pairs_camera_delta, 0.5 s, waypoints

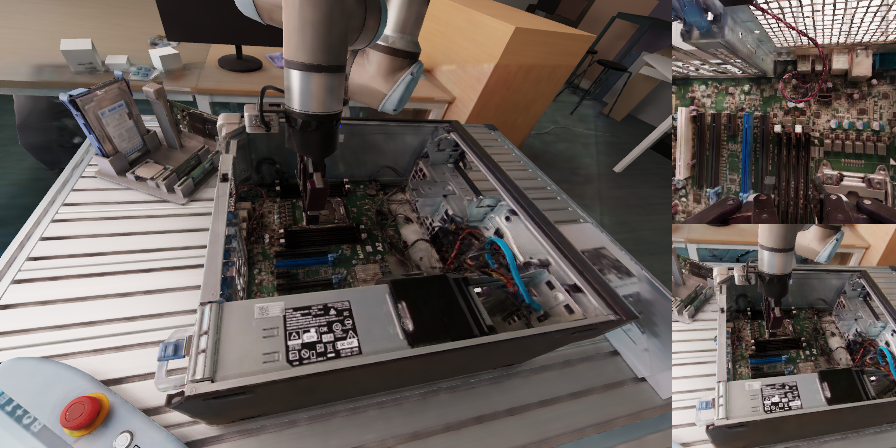R -45 -20 450, -9 79 60, -24 -60 76, 31. Camera 410, 13 -65 -75

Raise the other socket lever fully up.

position x=+16 y=-11 z=-11 rotation rx=-0.3 ry=+0.0 rz=-0.2 grip=-1
